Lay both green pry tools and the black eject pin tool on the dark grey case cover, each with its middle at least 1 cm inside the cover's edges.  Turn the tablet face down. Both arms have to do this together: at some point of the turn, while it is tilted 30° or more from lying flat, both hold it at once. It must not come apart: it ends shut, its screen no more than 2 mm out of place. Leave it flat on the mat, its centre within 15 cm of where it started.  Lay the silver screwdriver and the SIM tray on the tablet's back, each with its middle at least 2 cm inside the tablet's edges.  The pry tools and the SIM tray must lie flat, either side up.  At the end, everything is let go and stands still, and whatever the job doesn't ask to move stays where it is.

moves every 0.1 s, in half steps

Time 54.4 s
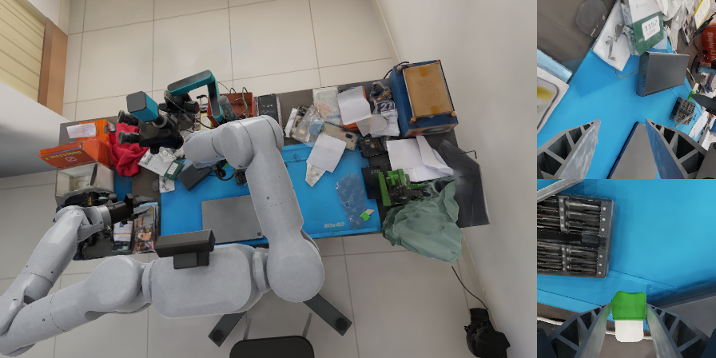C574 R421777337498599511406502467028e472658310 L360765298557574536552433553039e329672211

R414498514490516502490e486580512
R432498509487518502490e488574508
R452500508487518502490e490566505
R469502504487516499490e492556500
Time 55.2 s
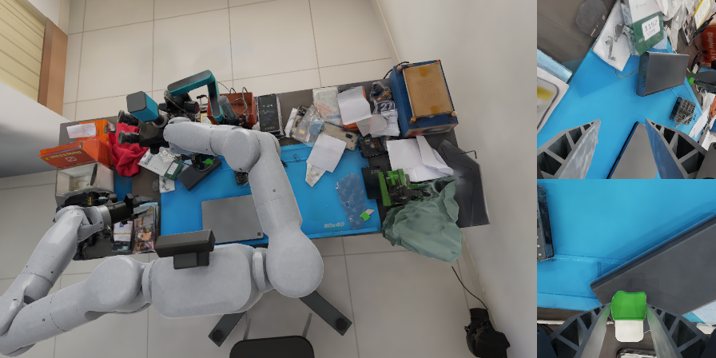C574 R407776340500600500402500482028e470676312 L360765298557574536552433553039e329672211

hold
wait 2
R500508500
R500518500
R500522497
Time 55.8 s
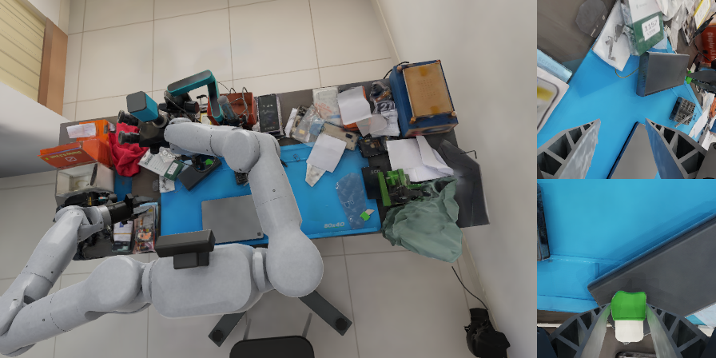C574 R407778340499600500402499483028e469677311 L360765298557574536552433553039e329672211

R501520499
R500516500
R500516500
R501512499
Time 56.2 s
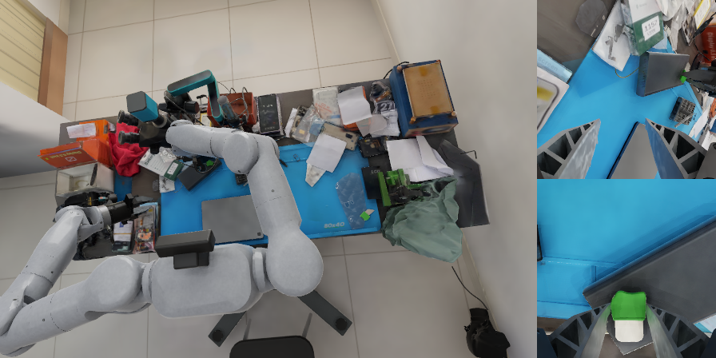C574 R407781340499600500402499483028e468679311 L360765298557574536552433553039e329672211

R503506500501500499514
R501502501501500499510
R501502501500500500507e504508501
Re504508501
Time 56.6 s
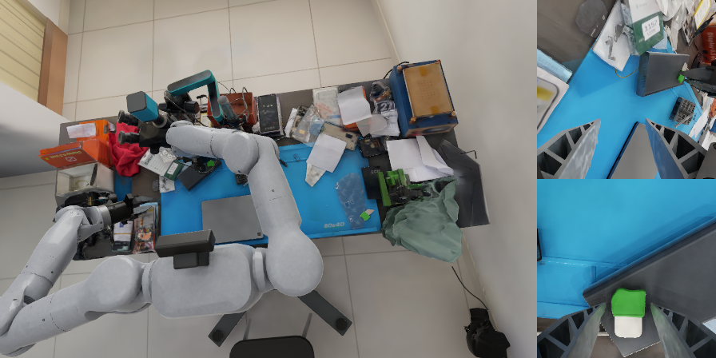C574 R407782340500600500402500482038e468680311 L360765298557574536552433553039e329672211

hold
hold
R500488500
R500476500
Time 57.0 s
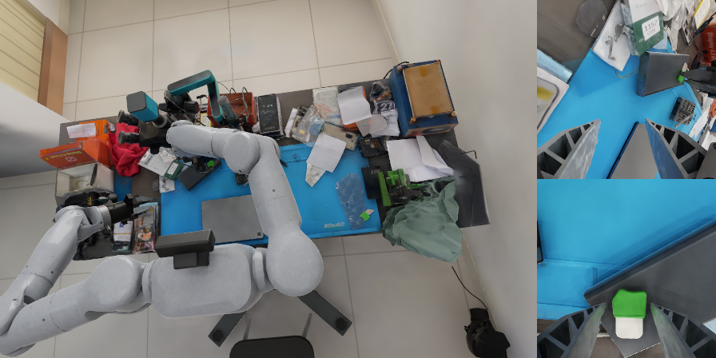C574 R407781340500600500402500482038e469679311 L360765298557574536552433553039e329672211

R499466501
R500466503
R500478503
R500490503
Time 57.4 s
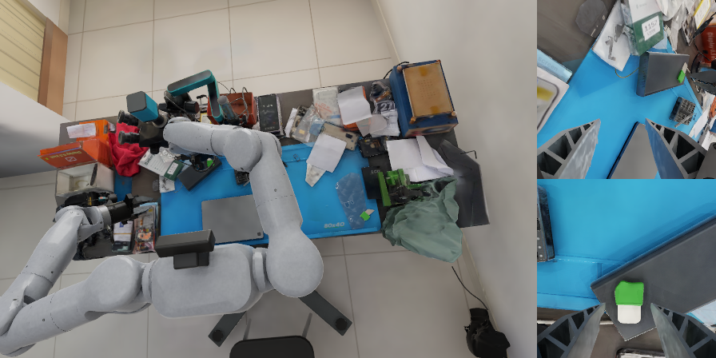C574 R407776340500600500402500482038e470676312 L360765298557574536552433553039e329672211

hold
hold
hold
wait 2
R504500501501500499500e500498500
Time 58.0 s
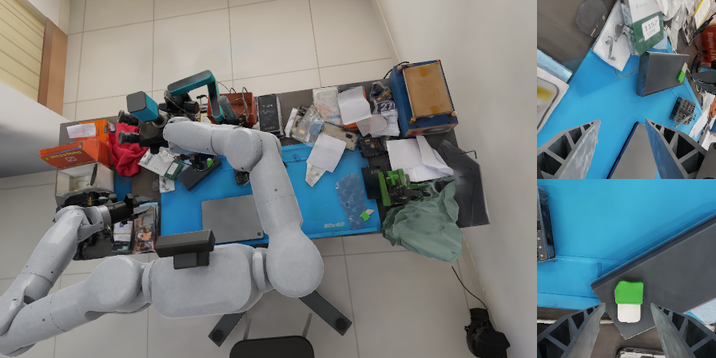C574 R407775340499600500402499483038e471676312 L360765298557574536552433553039e329672211

R516502501503500497500e504488501
R536506503505500494500e510474504
R563508506508500491500e520460505
R588510507509502490500e526448504
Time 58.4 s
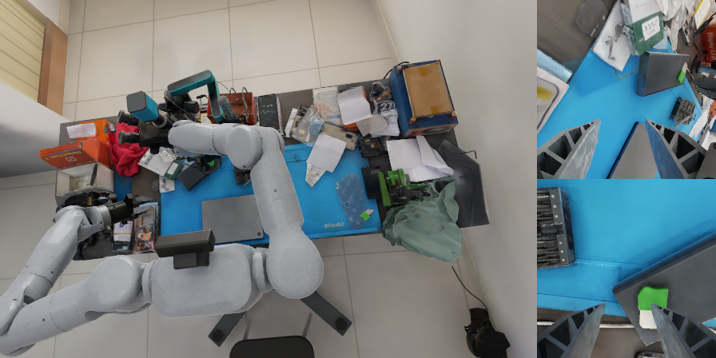C574 R415777340503600504402504483038e473670313 L360765298557574536552433553039e329672211

R614510509509506487500e533436503
R641508509509510484500e535430500
R662502506510516483500e541424494
R681494500510520483500e543420488
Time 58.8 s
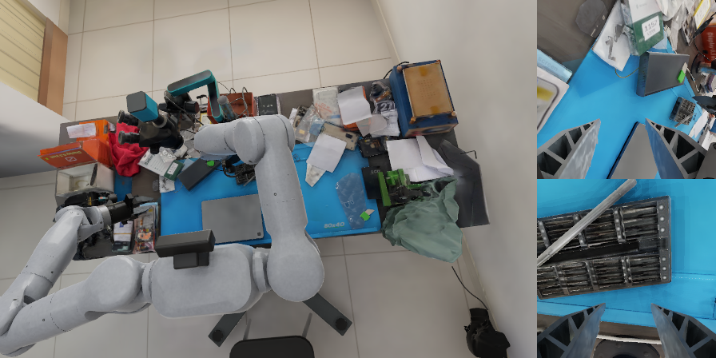C574 R443779340513599509401514492038e480657312 L360765298557574536552433553039e329672211

R691486490511524485500e546418482
R696478478509528487500e546420477
R690470467508530488500e545424471
R674464458508532488500e544430470
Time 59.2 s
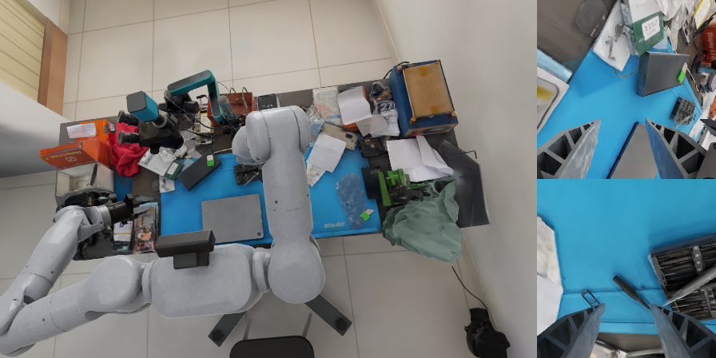C574 R480775335524596512403522513038e489642308 L360765298557574536552433553039e329672211

R652464449507532493500e540438468
R625466443507530495500e537448469
R599470447506526497500e531458472
R569478457504518498500e523468478
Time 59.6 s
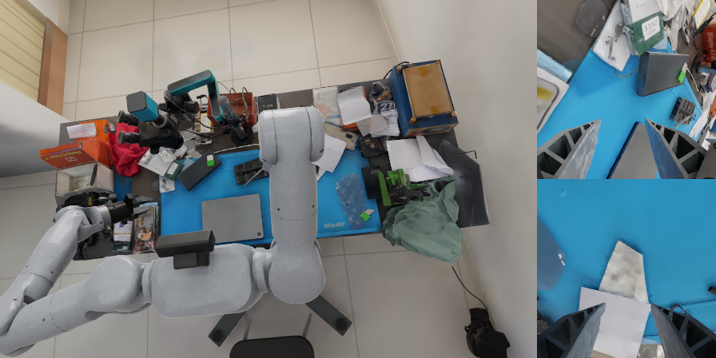C574 R503770324529595511408524531038e495633302 L360765298557574536552433553039e329672211

R541486475504512498500e512482487
R517492491e504492493
R504498498
hold
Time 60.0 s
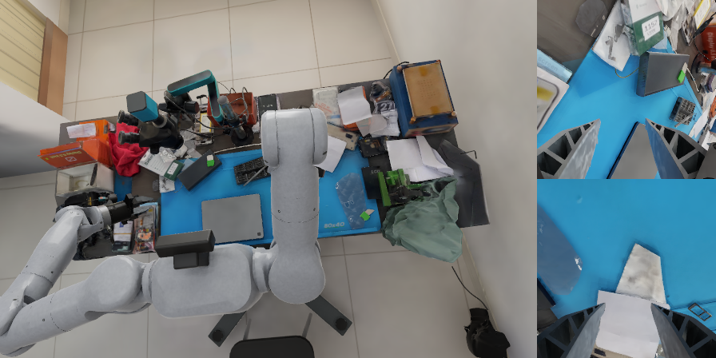C574 R506768322530595511409524535038e497631301 L360765298557574536552433553039e329672211

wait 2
R514500499501502501500e508500500
R544504499506510503500e528502499
R582510493513520504500e557504497
R614516476517526505500e583510492
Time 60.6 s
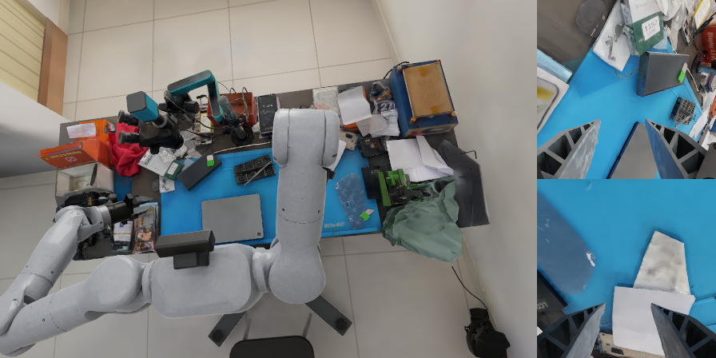C574 R514769323529595515411520542038e501631301 L360765298557574536552433553039e329672211

R631522448517530508500e603516485
R632528420516534509500e612522478
R619532392515534508500e615530469
R594534372513530509500e609536464
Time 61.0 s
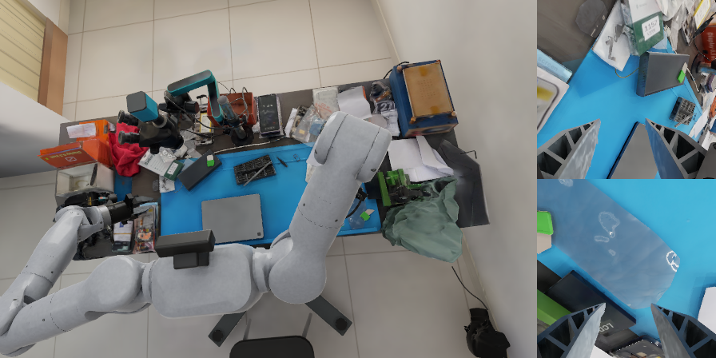C574 R542775307528593523422508562038e524636296 L360765298557574536552433553039e329672211

R563532365509526511500e599536460
R538526375505522510500e582534461
R517518402503518508500e561528466
R504512436500510506500e537518477
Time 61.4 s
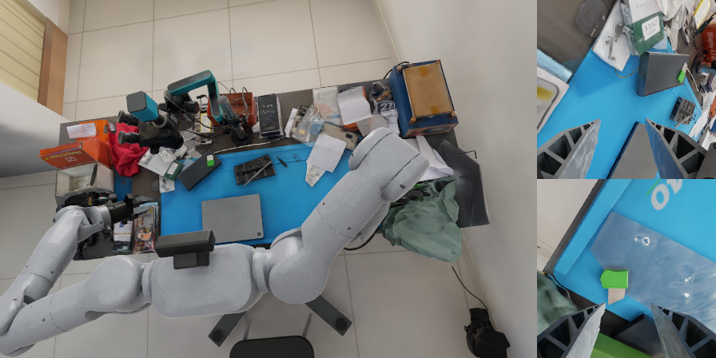C574 R549779287526594524430501571038e538642290 L360765298557574536552433553039e329672211

R500506473e515508489
R500502494
hold
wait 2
R504510501
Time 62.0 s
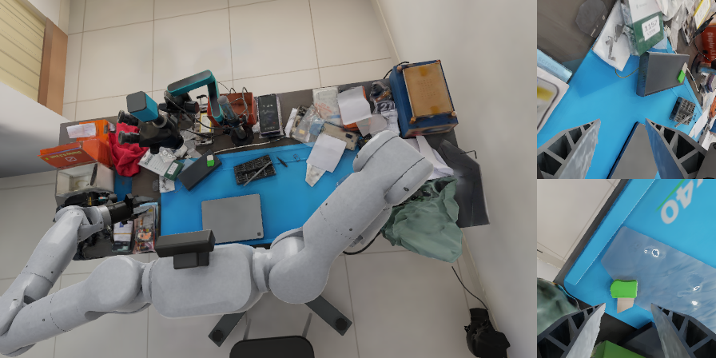C574 R549780284525594523431500573038e541644289 L360765298557574536552433553039e329672211

R510522501
R511528502
R511528499
R507526501
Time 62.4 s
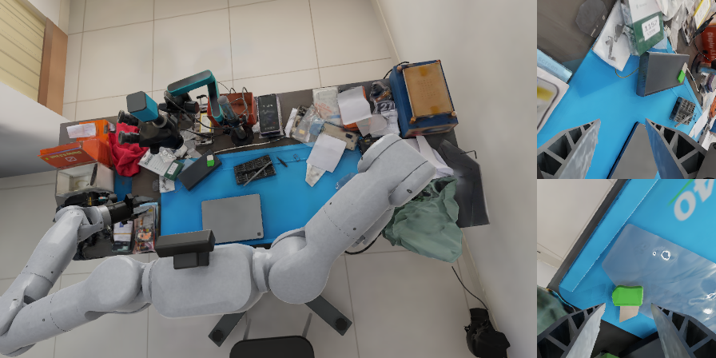C574 R551784284525594523431500573038e543648289 L360765298557574536552433553039e329672211

R506524503
R504518504
R503510503
R500506503500498500482
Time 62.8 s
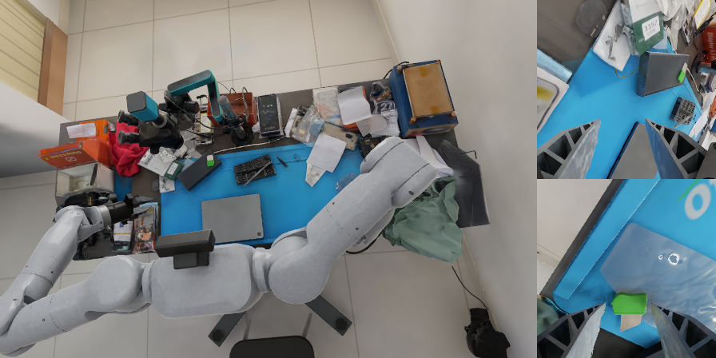C574 R552787284525594523431500572035e545651289 L360765298557574536552433553039e329672211

R500502503500498500482
R501500501500500500489
R501500501500500500492
R501500501500500500492
R500500500500500500492
R500488500
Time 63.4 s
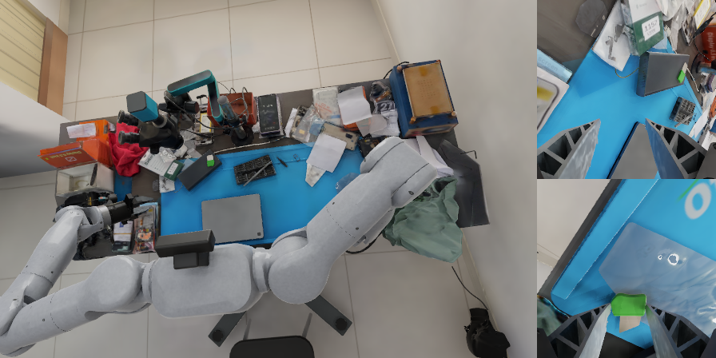C574 R552787285525594524431500572028e545651289 L360765298557574536552433553039e329672211

R500476500
R499482501
R496480504
R493476502
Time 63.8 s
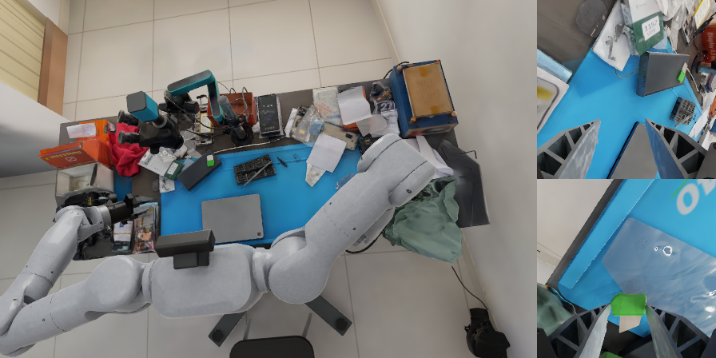C574 R552783285525594523431500572028e542647289 L360765298557574536552433553039e329672211

R492470503
R492470503
R492468503
R492468503
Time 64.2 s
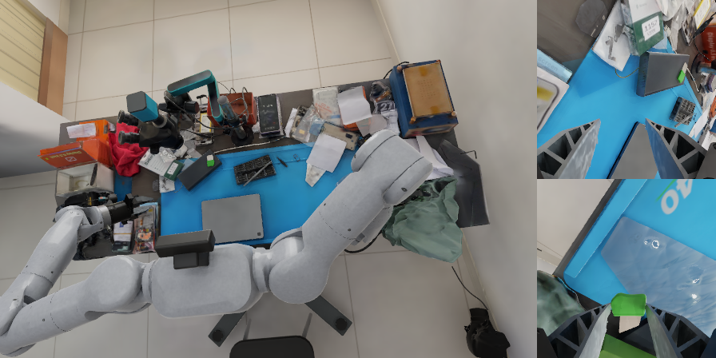C574 R550778285525594523431500572028e539641288 L360765298557574536552433553039e329672211

R492470506
R493476505
R497488503
R500496500
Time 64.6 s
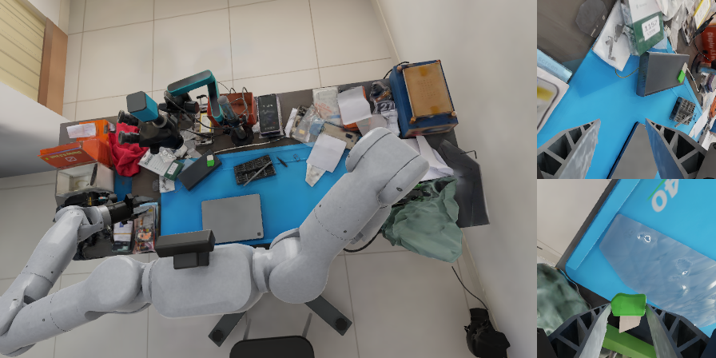C574 R549774286525594524431500572028e536637288 L360765298557574536552433553039e329672211

hold
hold
R496500507500498500490e496498502
R492500530501488501490e489498509
R480502563503476503490e478496518
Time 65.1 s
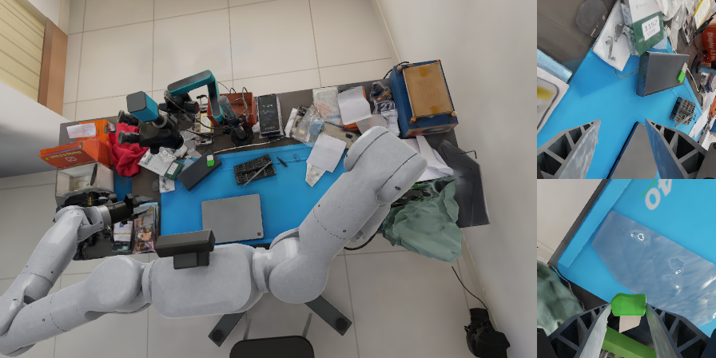C574 R548774290522594525427499568028e534637289 L360765298557574536552433553039e329672211

R469504593503464503490e466496526
R450506617502452504490e456498533
R430506634502442504490e445500539
R403504642500434503490e434502543
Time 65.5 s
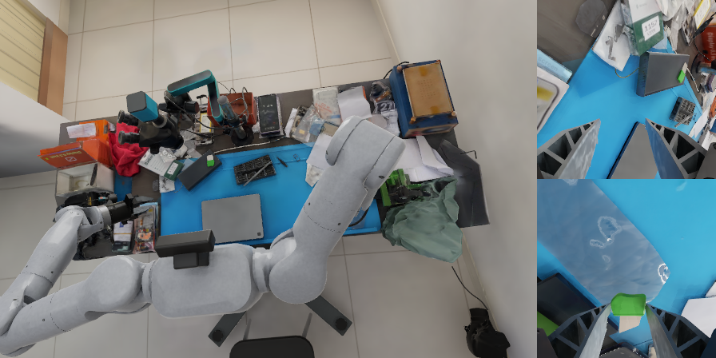C574 R536775313509595531408496539028e526636295 L360765298557574536552433553039e329672211

R372506641499426501490e426506546
R344508633497422500490e417512546
R316512616496418499490e413520545
R289512598497416497490e409524541
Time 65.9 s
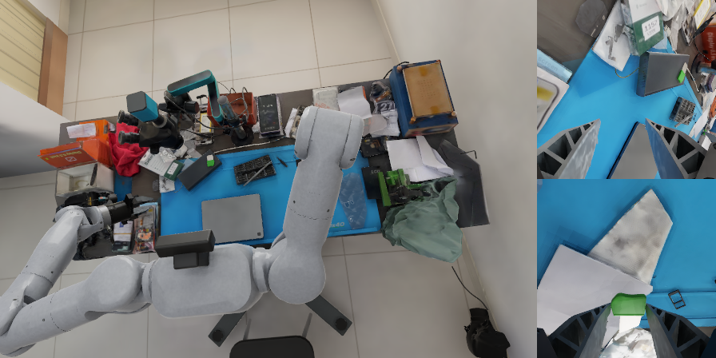C574 R503777338492596528401496485028e510639304 L360765298557574536552433553039e329672211

R270510572497416497490e405530536
R257508544499420499490e405534530
R252504517501424499490e405536524
R253500492503428500490e409540517
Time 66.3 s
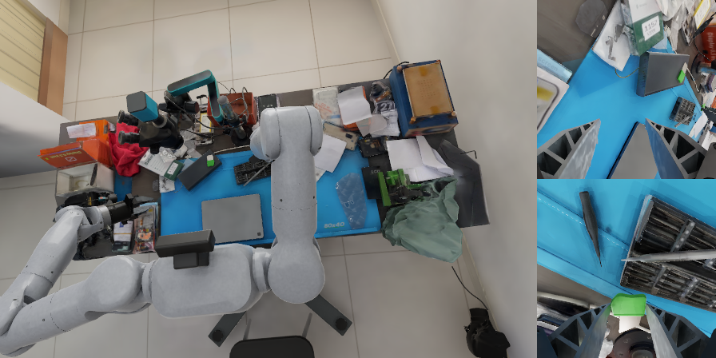C574 R456778345480596520424498435028e492645309 L360765298557574536552433553039e329672211

R262494473503436503490e414540511
R281486458504444504490e422538505
R305480450506452505490e432534500
R332478447505462507490e442532499
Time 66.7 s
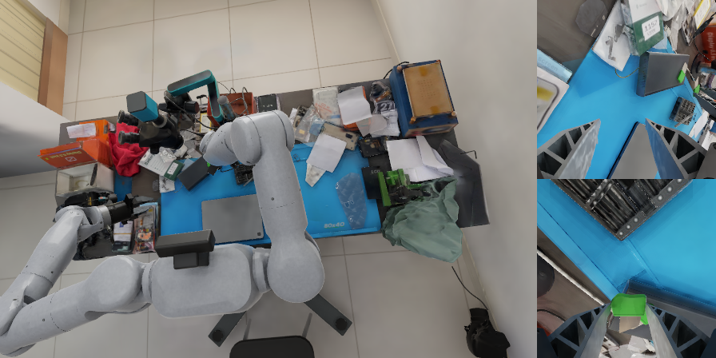C574 R416774338472595514453500412028e478651310 L360765298557574536552433553039e329672211

R366480451503472506490e452526497
R403484461502480504490e466520496
R442490474502488504490e479512497
R474496490e493506499
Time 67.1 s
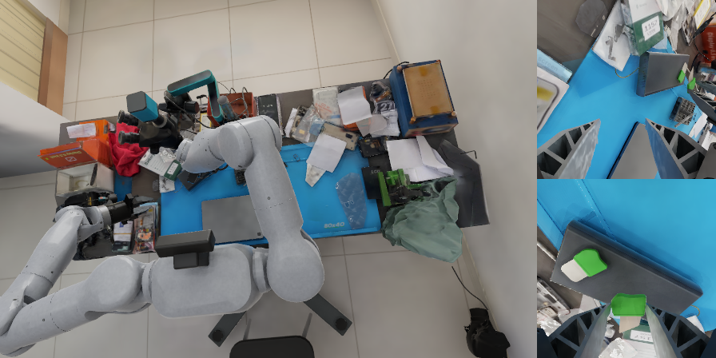C574 R399771332468594512464500407028e472655310 L360765298557574536552433553039e329672211

R491498498
hold
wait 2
R499512499
R500524500
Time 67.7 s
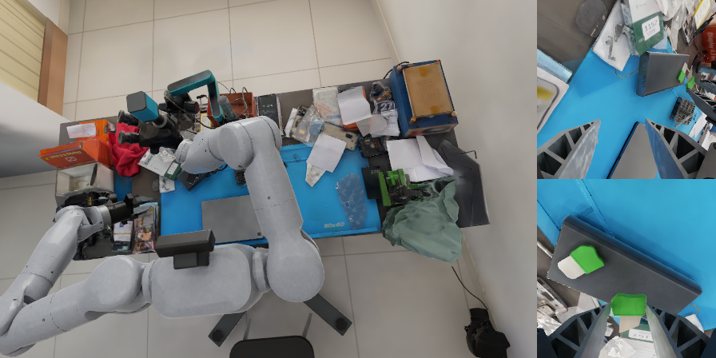C574 R398772332467594512465500406028e472656310 L360765298557574536552433553039e329672211

R501532499
R501532499
R501532499
R500530500e503532508
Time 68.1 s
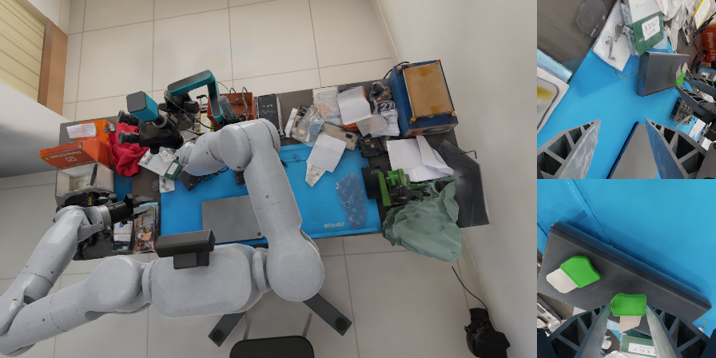C574 R398778332468594512465500406028e471660310 L360765298557574536552433553039e329672211

R500520500e507526507
R500514497
R500514500
R500510500500500500514
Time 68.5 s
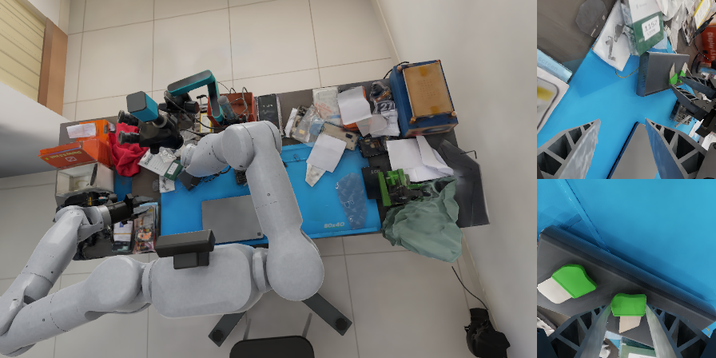C574 R398781332468594512465500406029e471664311 L360765298557574536552433553039e329672211

R500504500501500499511
R500502500500500500507
hold
hold
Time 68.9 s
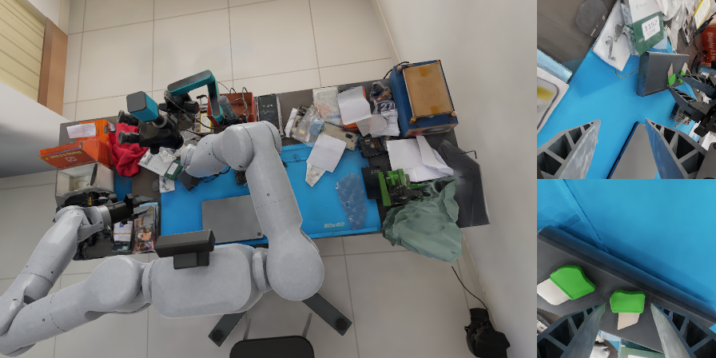C574 R398781331468594512465500406039e471664311 L360765298557574536552433553039e329672211

hold
R501488501
R501476501
R500468500500500500487
R501466499500500500487
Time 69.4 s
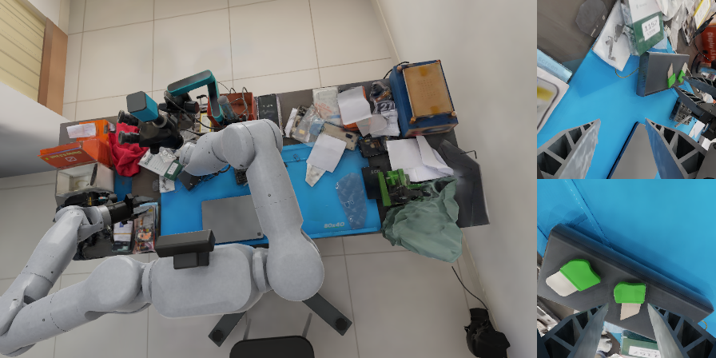C574 R399777332468594512465500406030e472661311 L360765298557574536552433553039e329672211

R501466499500500500493e520484502
R501468499e520486502
R499482499
R500492500
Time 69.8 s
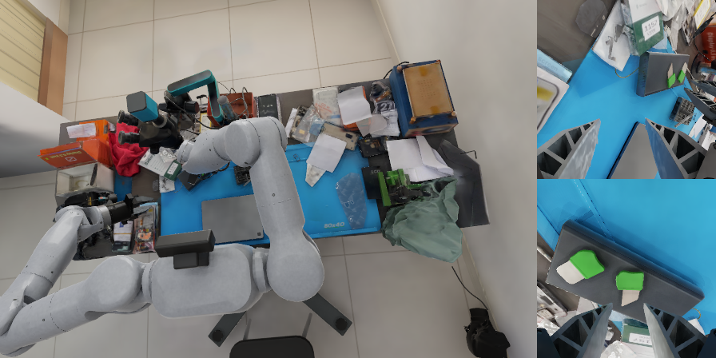C574 R399773332468594512465500406026e475659311 L360765298557574536552433553039e329672211

hold
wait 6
R513504504e504496501
R549512520503504497500e517488502
R603522542505510494500e536476503
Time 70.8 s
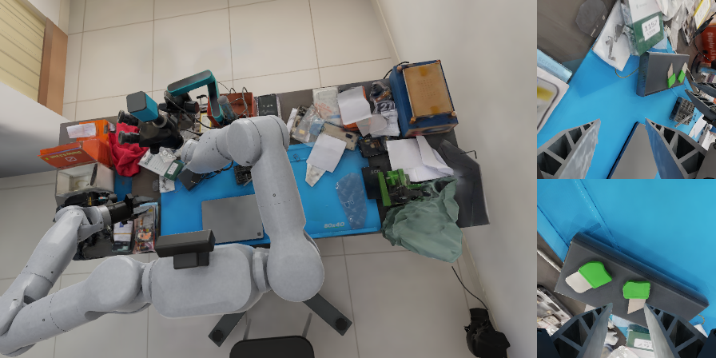C574 R402774332468594512464500407026e476658311 L360765298557574536552433553039e329672211

R651526554505516494500e552464502
R689522553504522493500e566456498
R710516542503528494500e575452492
R716508524500532497500e579452488
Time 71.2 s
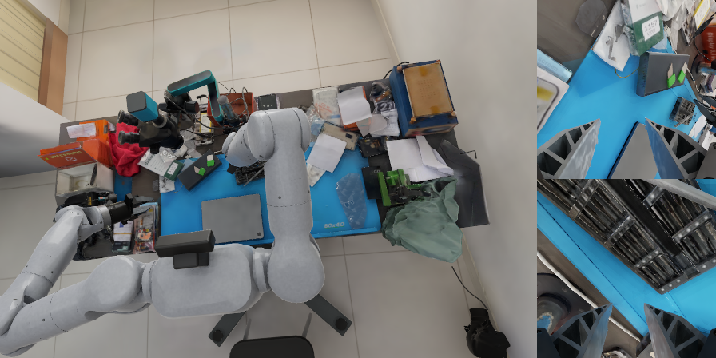C574 R441778342474594520449504414026e490649311 L360765298557574536552433553039e329672211

R710500501499534499500e578454482
R685492484497534503500e574460478
R647490472497530506500e564466477
R609490472499524504500e550476481
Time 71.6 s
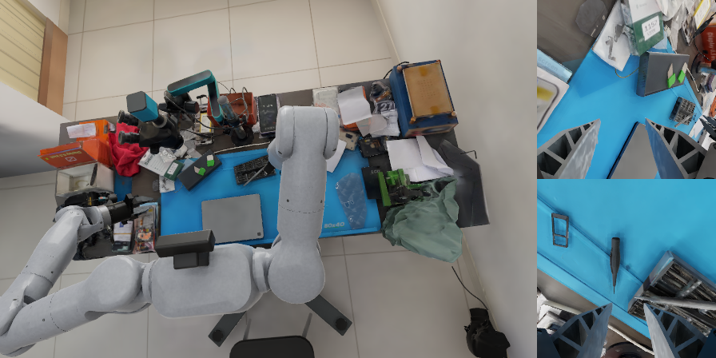C574 R474778339476594523432501427026e502642307 L360765298557574536552433553039e329672211

R564492480500516503500e531486487
R527496492500506503500e514494494
R507498498
hold
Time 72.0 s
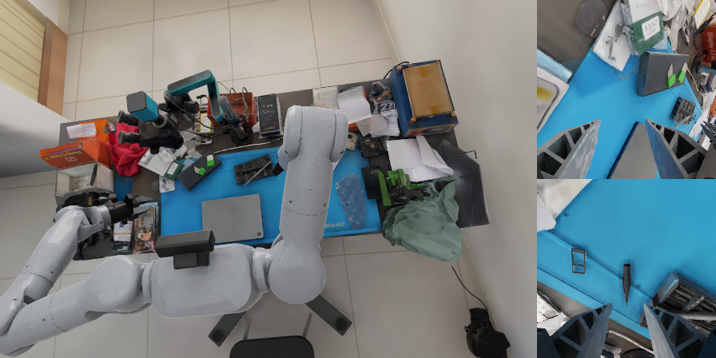C574 R479777337476594524429500430026e506640306 L360765298557574536552433553039e329672211

hold
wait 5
R499512501
R499524501
R500532500
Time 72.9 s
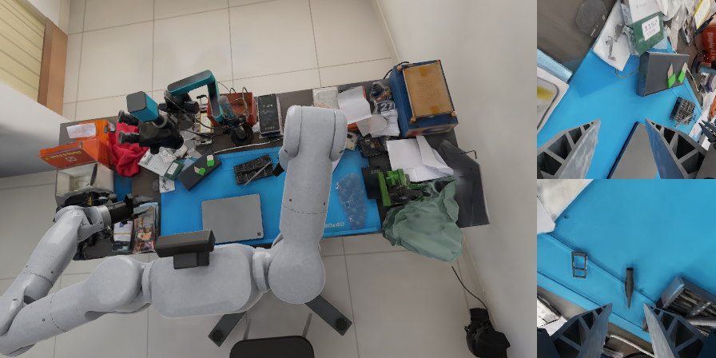C574 R480779337476594525429500430026e506643307 L360765298557574536552433553039e329672211

R497532500499502499500
R494532500
R494528500
R494526500
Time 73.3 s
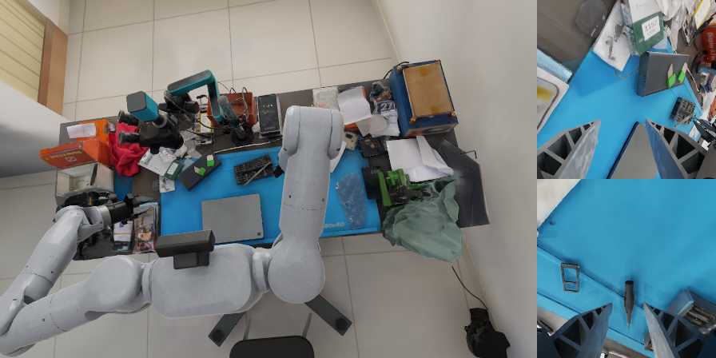C574 R480785337476594524428500431026e505648310 L360765298557574536552433553039e329672211

R493524505
R492518503
R494512503
R496506502501500501479
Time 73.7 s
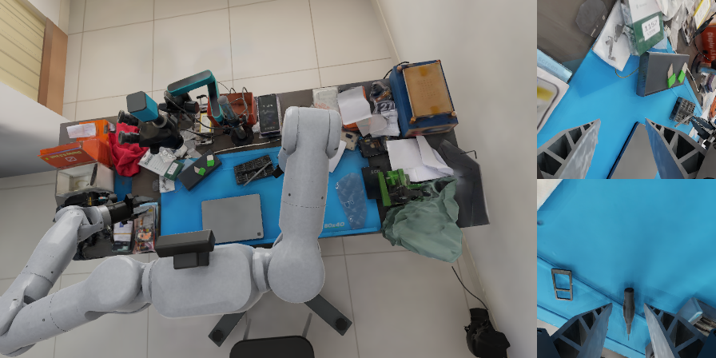C574 R479788338476594524428500431021e504650311 L360765298557574536552433553039e329672211

R496502502501500501479
R499502499500500500490
hold
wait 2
R500490497499500499505
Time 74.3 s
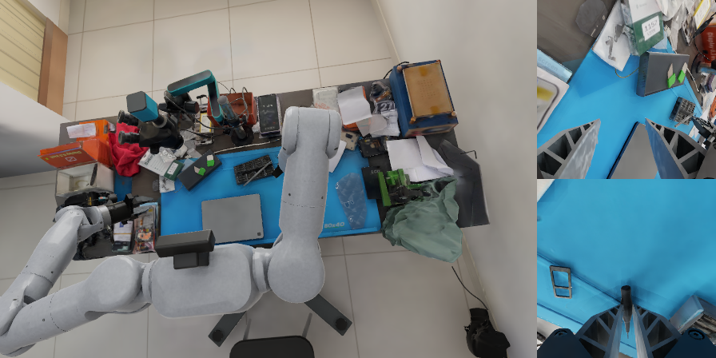C574 R479788338476594525428500431006e504650311 L360765298557574536552433553039e329672211

R500478497
R499480501
R496478504
R494474500
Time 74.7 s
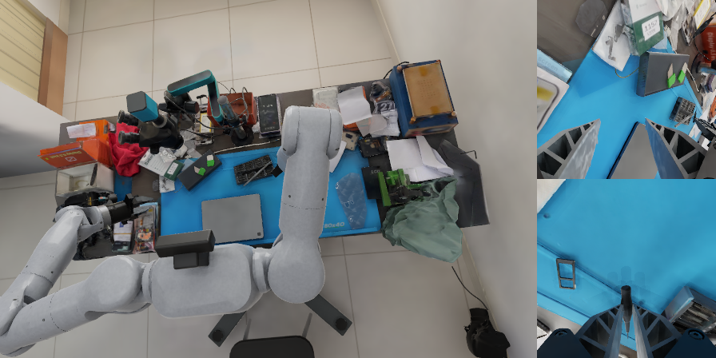C574 R478784338477594524428500431006e504647309 L360765298557574536552433553039e329672211

R493468502
R492468500
R492474500
R492474500
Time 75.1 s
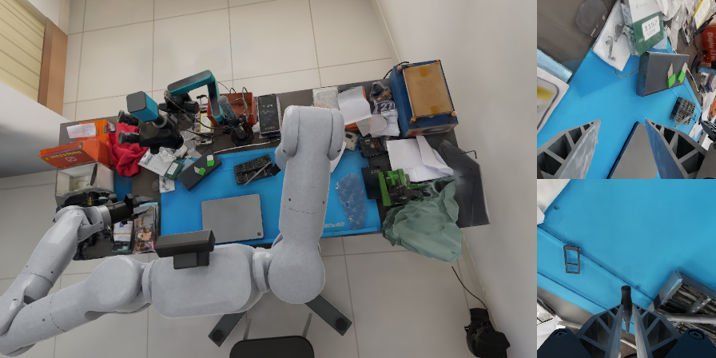C574 R478779338477594524428500431006e505642307 L360765298557574536552433553039e329672211

R490472499
R489468501
R489466501
R492474503
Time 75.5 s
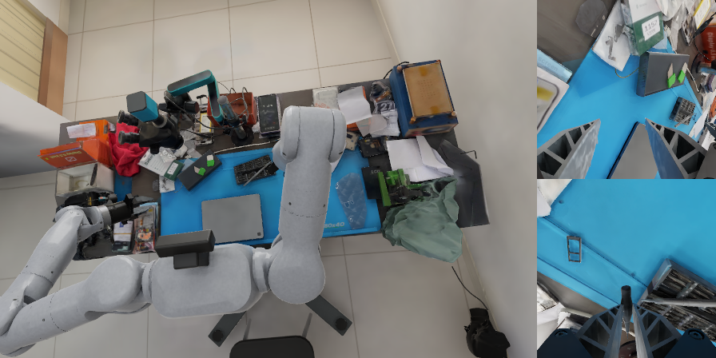C574 R476774337477594524428500431006e505638305 L360765298557574536552433553039e329672211

R494488503
R497496500
R497498497
hold
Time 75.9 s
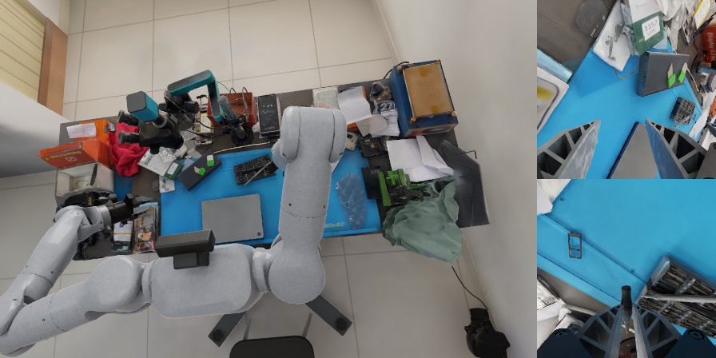C574 R476773337477594524428500431006e504637304 L360765298557574536552433553039e329672211

hold
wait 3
R492502506501498499500e494504503
R466508520504494496500e482512511
R429516533507490493500e463526520
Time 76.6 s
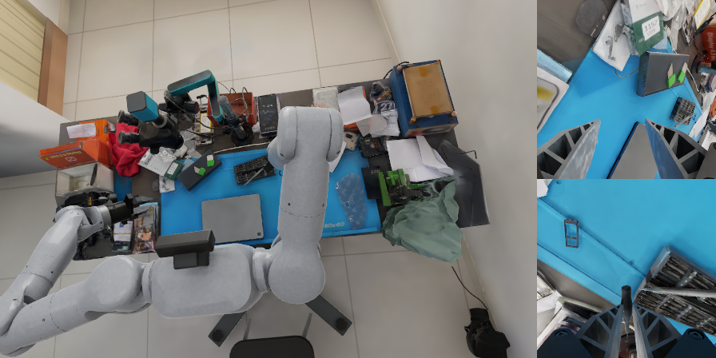C574 R471773340478594526430503429006e502639306 L360765298557574536552433553039e329672211

R386520537508486491500e446540527
R346522527507484493500e432554530
R309520510506484497500e423564528
R285514483503486500500e419574524
